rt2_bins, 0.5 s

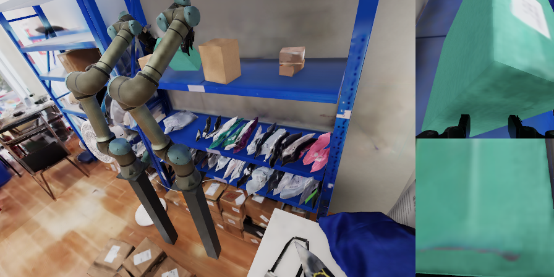R 480 -143 156, 40 30 -86, 92 -12 38, 44. L 513 70 149, 2 -65 -76, -98 14 -14, 44. Camera -687 -790 470, 70 40 -59, 36 -91 -19

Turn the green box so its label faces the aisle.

0 133 132 108 120 67 127 129 137 132 110 128 68 128 128
